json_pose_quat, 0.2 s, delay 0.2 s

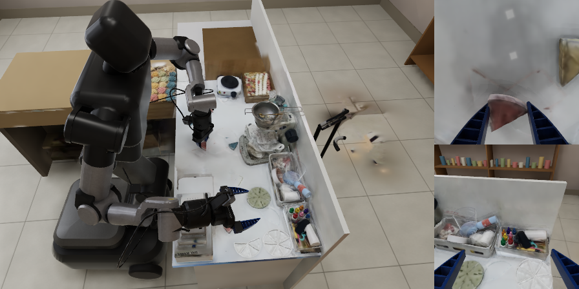R 437 -318 257, 93 26 -27, 27 -96 -1, 102. L 265 129 41, 0 0 -100, 58 81 0, 42. Camera 312 -739 1142, 2 62 -79, 100 -2 0
{"right": {"position": [0.437, -0.318, 0.257], "rotation": [0.086, -0.788, -0.107, -0.600], "gripper": 0.102}, "left": {"position": [0.265, 0.129, 0.041], "rotation": [0.000, 0.305, 0.952, 0.002], "gripper": 0.042}}

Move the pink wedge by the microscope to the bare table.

{"left": {"position": [0.256, 0.119, 0.017], "rotation": [-0.001, 0.310, 0.951, 0.002], "gripper": 0.034}}
